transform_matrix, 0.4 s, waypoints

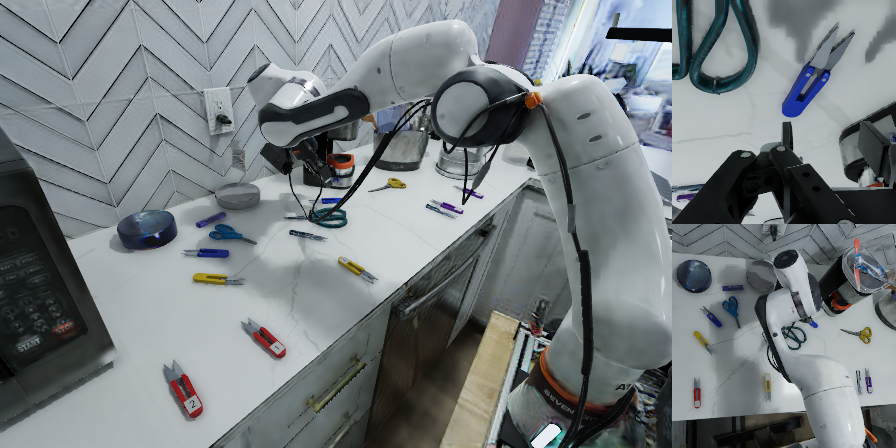R 680 -189 72, -21 -46 -86, 92 -40 -1, 52. Camera 152 512 478, 48 -70 -53, -81 -59 5
matrix: 0.337 0.918 -0.208 0.680 0.793 -0.396 -0.464 -0.189 -0.508 -0.008 -0.861 0.072; gripper: 0.052

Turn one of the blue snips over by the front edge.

matrix: 0.250 0.918 -0.308 0.681 0.588 -0.396 -0.706 -0.185 -0.770 -0.005 -0.638 0.016
